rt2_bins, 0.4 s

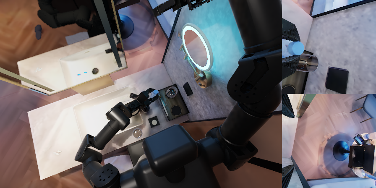R 595 -215 716, 53 11 -84, 17 -99 -3, 95. L 364 -131 263, 27 -82 -50, -95 -31 0, 30. Camera 179 51 1207, 22 -8 -97, -36 -93 0

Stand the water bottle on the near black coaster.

0 128 128 128 128 128 128 0 128 128 128 128 128 128 215
